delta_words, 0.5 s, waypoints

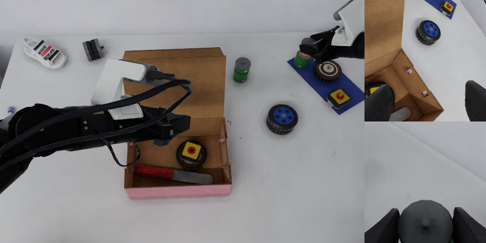R 307 620 569, -56 58 59, 75 5 66, 38. L -32 463 266, 70 59 41, 71 -48 -51, 57. Camera 706, -2 87 49, 100 2 0

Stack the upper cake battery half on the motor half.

R left 74 up 56 near 73 tipnear 23 cw 12 tipleft 21 close 38 L left 14 up 93 near 11 tipaway 3 cw 3 tipright 24 open 1
